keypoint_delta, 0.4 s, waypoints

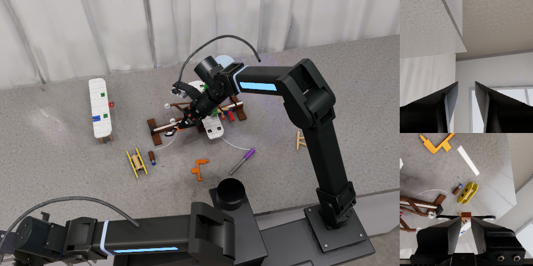R -51 968 620, -64 75 -19, -35 -50 -79, 16. L -400 886 219, -76 65 2, -4 -1 -100, 23. Camera 1146, 0 85 52, 100 0 0

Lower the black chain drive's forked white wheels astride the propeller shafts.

R533446524508500477504510525 L500500500500500504500500495
